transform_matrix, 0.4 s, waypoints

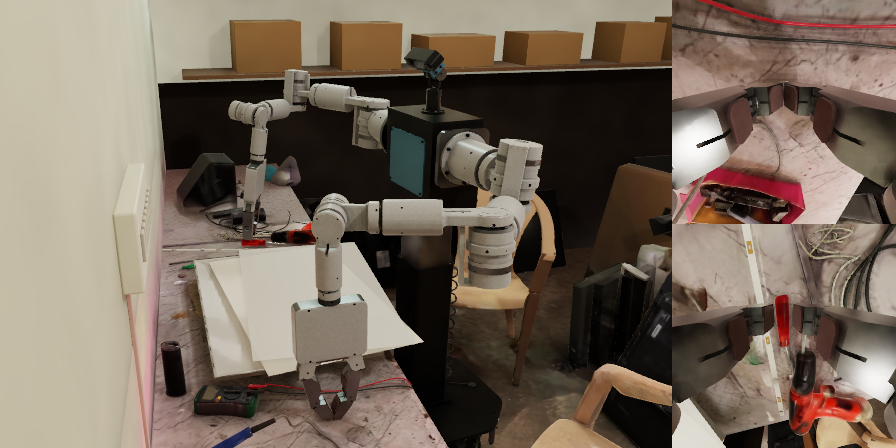R 464 -487 43, 12 -7 -99, -50 -86 0, 38. L 553 562 4, -1 0 -100, -99 14 1, 15. Base. Camera 975 1635 876, -35 -87 -34, -93 37 0
right matrix: 0.855 -0.503 0.124 0.464 -0.498 -0.864 -0.071 -0.487 0.143 -0.001 -0.990 0.043; gripper: 0.038
left matrix: -0.138 -0.990 -0.006 0.553 -0.990 0.138 -0.001 0.562 0.002 0.005 -1.000 0.004; gripper: 0.015
base: 0.000 0.000 0.000

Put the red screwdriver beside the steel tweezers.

right matrix: 0.860 -0.496 0.123 0.462 -0.491 -0.868 -0.071 -0.485 0.142 0.001 -0.990 0.034; gripper: 0.044
